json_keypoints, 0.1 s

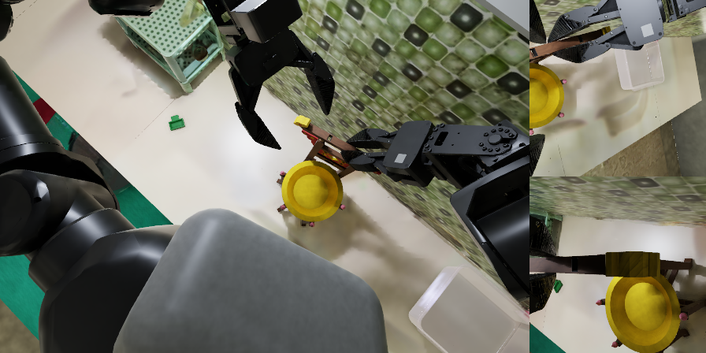R 367 9 334, -9 51 -85, -98 -21 -3, 15. L 304 82 421, -10 -76 -64, -97 21 -9, 87. Camera 160 37 851, 11 10 -99, 67 -74 0
{"right": {"points": [377.5, -52.6, 436.1, 383.8, 12.8, 334.2, 349.7, 5.4, 333.3]}, "left": {"points": [315.9, 173.3, 497.8, 251.8, 92.9, 416.1, 355.9, 71.0, 425.8]}}

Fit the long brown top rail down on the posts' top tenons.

{"right": {"points": [379.7, -45.2, 431.5, 378.1, 16.8, 328.2, 358.6, 12.7, 328.0]}, "left": {"points": [313.6, 147.7, 520.5, 265.6, 84.5, 414.4, 364.9, 46.9, 451.4]}}
